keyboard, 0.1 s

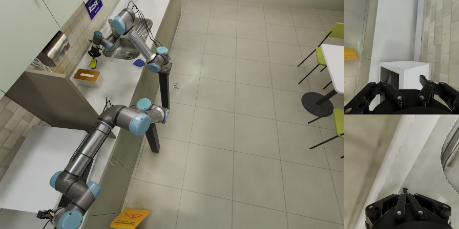R -840 1271 1394, -48 87 -7, 83 48 29, 0. L -594 975 -27, -69 72 7, -72 -69 6, 88. Camera 1293, 0 87 49, 100 0 0

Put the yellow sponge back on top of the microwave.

R> s4 q1
